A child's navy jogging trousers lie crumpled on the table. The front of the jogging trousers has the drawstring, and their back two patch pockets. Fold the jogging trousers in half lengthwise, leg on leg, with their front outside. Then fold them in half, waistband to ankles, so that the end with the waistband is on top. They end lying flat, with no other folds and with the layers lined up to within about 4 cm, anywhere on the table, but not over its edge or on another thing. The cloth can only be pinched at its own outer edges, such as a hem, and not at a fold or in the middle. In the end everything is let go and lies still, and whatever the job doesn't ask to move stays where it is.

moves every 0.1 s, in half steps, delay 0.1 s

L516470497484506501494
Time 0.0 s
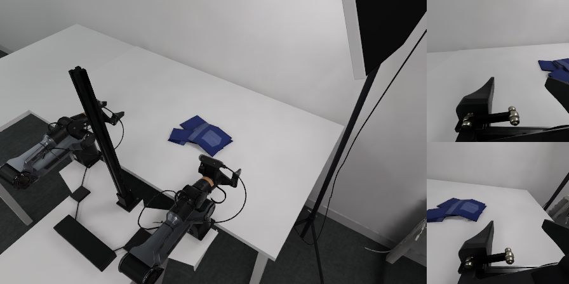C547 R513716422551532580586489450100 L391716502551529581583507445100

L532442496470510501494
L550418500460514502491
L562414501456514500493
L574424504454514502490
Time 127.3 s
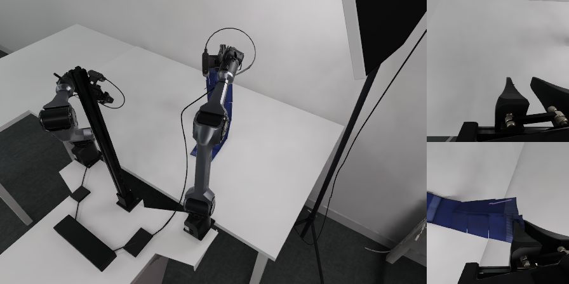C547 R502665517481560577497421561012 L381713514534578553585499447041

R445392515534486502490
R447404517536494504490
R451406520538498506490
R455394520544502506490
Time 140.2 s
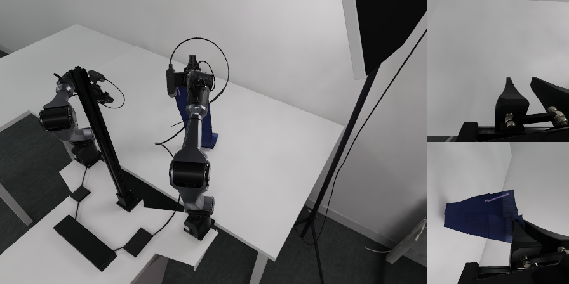C547 R477649468480549585497413550012 L381713514534578553585499447041

R500554450480502501490
R501560446480502501490
R499570436478502501490
R500556452480500501490
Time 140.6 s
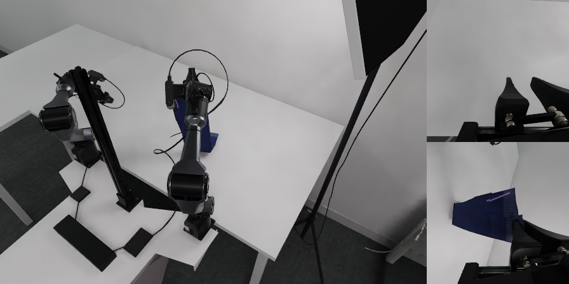C547 R477657459480555581499417556012 L381713514534578553585499447041

R502556450480502501490
R501562444480502501490
R499570434478502503490
R502554452480502503490
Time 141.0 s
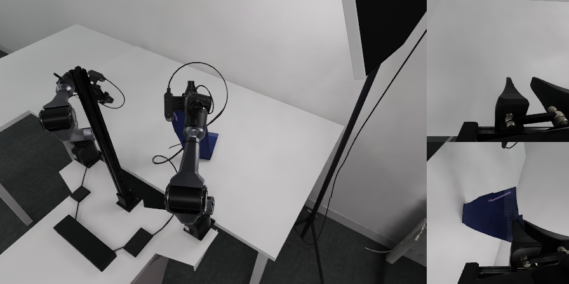C547 R476665450480561577499422562012 L381713514534578553585499447041

R500554452480502501490
R497560444478502501490
R497568438476502501490
R499558448478502501490
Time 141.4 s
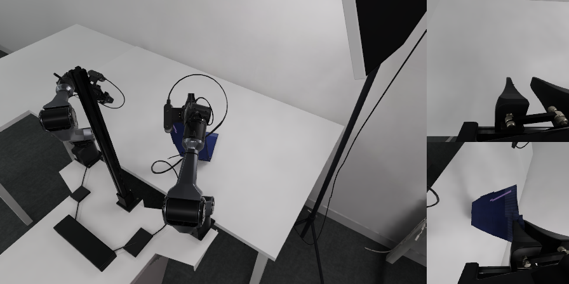C547 R476673441480566572501427568012 L381713514534578553585499447041

R500552456480502499490
R500546460482502499490
R500542464482502499490
R502540468484502497490
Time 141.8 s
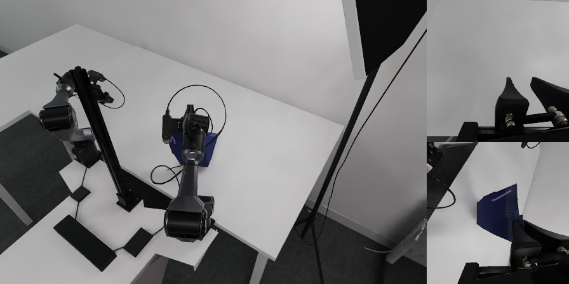C547 R475678434480570569502430572012 L381713514534578553585499447041

R501536472484502497490
R503530476486504497490
R505528480488504497490
R507526482488504497490
